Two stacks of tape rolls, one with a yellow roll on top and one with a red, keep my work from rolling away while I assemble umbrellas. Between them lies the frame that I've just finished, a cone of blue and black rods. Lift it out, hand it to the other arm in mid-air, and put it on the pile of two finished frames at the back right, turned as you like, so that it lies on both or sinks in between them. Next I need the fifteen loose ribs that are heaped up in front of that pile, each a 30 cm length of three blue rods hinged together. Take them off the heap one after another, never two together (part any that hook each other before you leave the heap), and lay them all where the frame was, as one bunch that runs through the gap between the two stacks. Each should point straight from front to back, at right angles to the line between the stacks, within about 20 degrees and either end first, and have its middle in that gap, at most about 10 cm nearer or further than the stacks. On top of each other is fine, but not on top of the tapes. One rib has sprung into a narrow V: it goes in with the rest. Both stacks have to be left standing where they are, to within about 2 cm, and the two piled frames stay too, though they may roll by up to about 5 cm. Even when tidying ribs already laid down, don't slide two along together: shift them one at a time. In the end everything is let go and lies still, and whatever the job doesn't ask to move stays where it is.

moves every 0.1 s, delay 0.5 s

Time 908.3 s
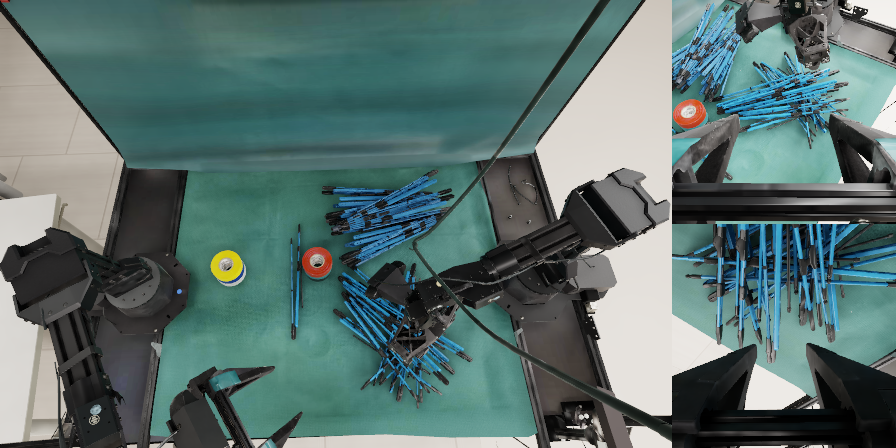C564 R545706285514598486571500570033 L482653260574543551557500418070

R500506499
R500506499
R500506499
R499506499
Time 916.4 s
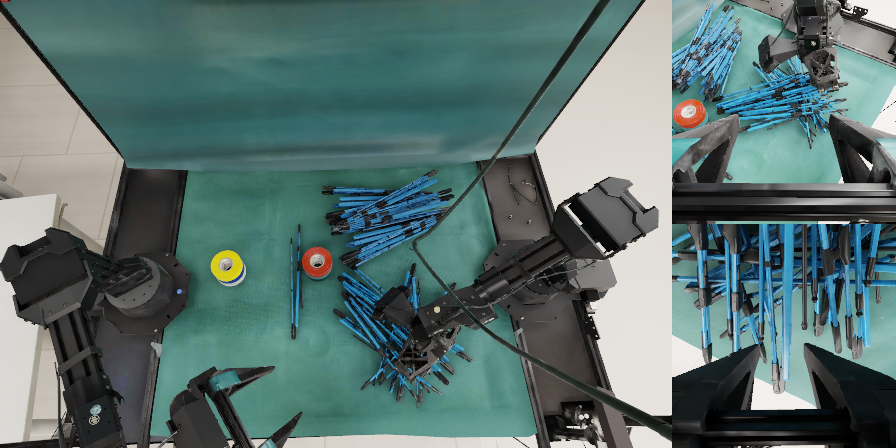C564 R549724278515597483573501568029 L482653260574543551557500418070

hold
hold
hold
hold
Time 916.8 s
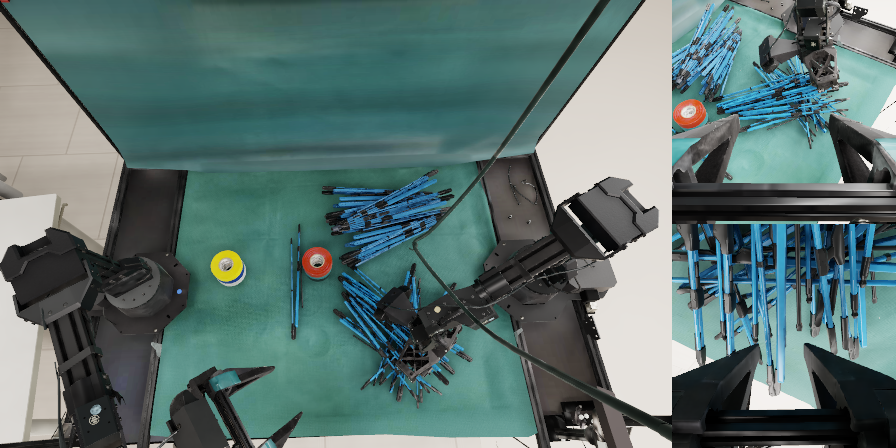C564 R550725278516597483573500568029 L482653260574543551557500418070

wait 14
R500500500500500500471
R500499500500501501471
R500500500500500500485
hold
hold
hold
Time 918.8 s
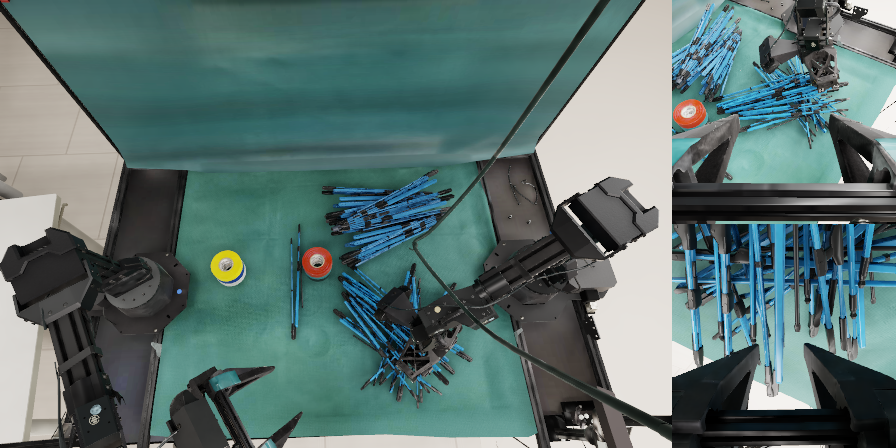C564 R550725278516597483573500568016 L482653260574543551557500418070

R492499493499500501497
R484498486
R483489485
R487479486
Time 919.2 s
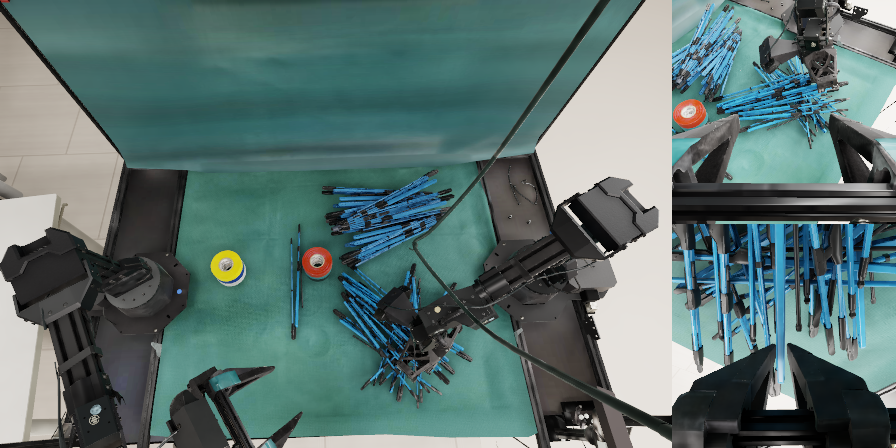C564 R550725279516597483573500568004 L482653260574543551557500418070

R492471491503500505497
R495469495508500508497
R496466497512499513497
R496465498514499516497
R496474498509499512497
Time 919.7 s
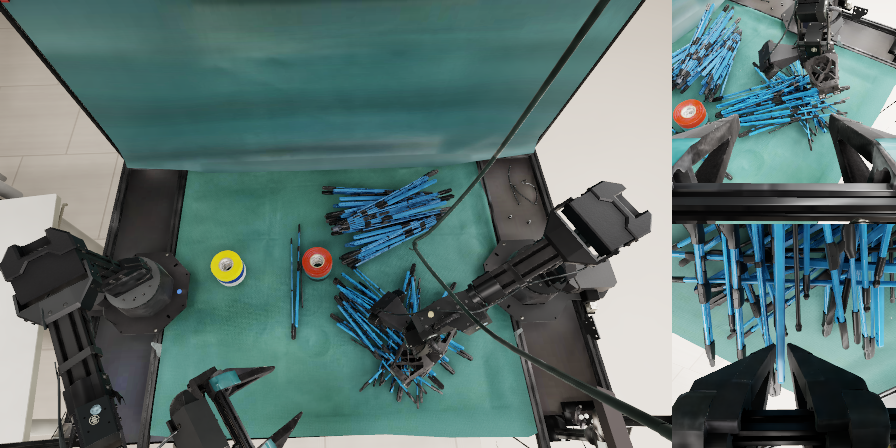C564 R546723275516597483573500568004 L482653260574543551557500418070

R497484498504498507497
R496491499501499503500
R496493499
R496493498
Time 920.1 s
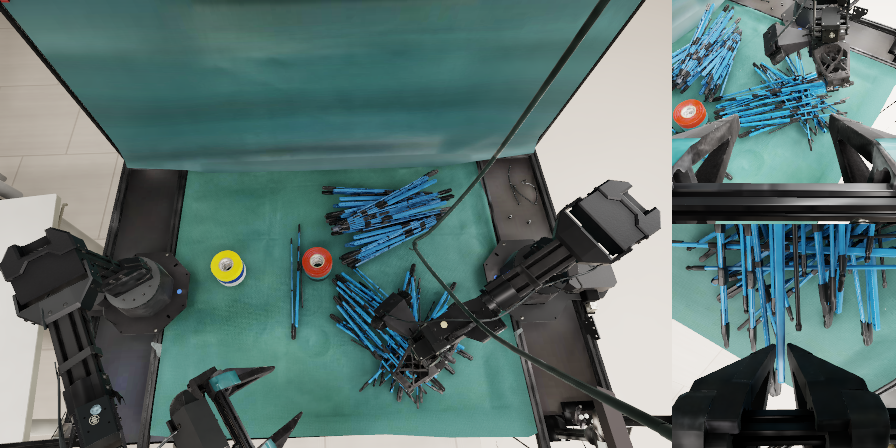C564 R546713274504600497573499568003 L482653260574543551557500418070

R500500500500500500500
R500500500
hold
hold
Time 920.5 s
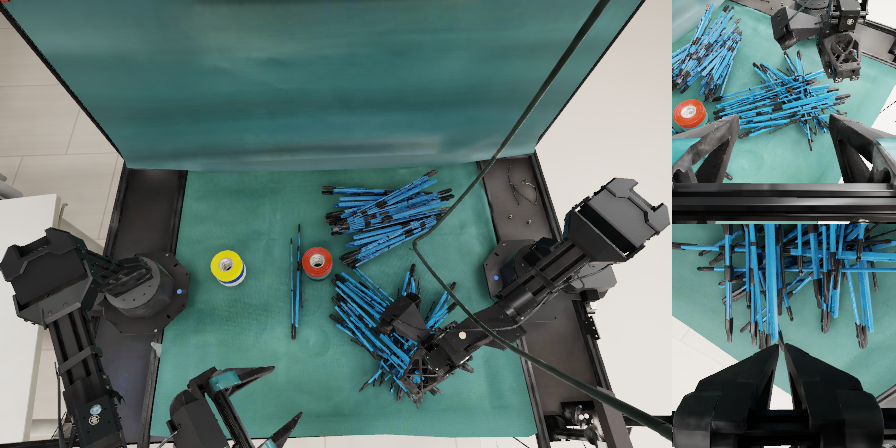C564 R545712275502600500572499569000 L482653260574543551557500418070

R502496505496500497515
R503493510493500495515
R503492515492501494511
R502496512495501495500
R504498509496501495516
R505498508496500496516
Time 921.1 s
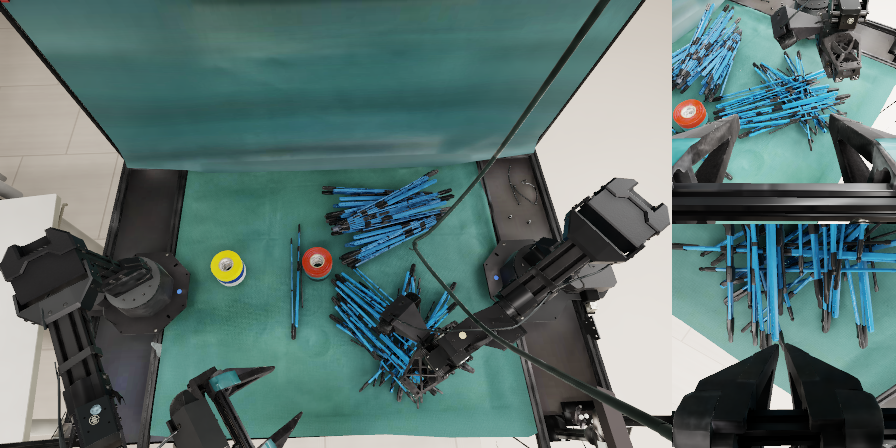C564 R546711274503600499572499570004 L482653260574543551557500418070

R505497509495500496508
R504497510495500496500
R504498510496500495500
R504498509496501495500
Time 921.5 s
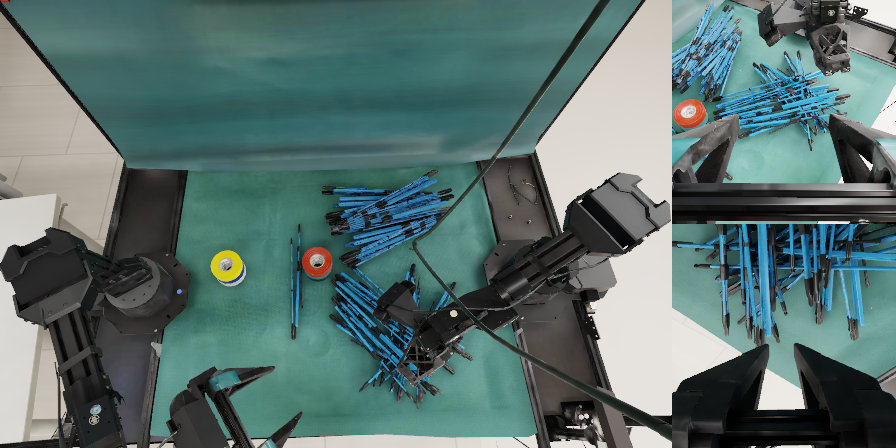C564 R546709278509599491572500569022 L482653260574543551557500418070

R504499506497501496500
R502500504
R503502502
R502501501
